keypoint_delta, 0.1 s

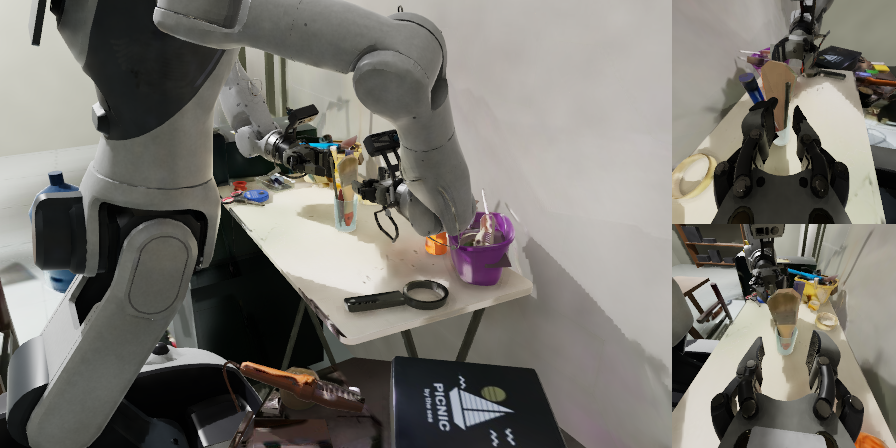R 64 390 1098, -50 9 86, 86 -6 50, 59. L -23 393 1193, 71 10 -70, -71 7 -71, 18. Camera 536, 0 41 91, 100 0 0

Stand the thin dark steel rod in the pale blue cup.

R500500500496500498504500502 L481490519494500494507499506
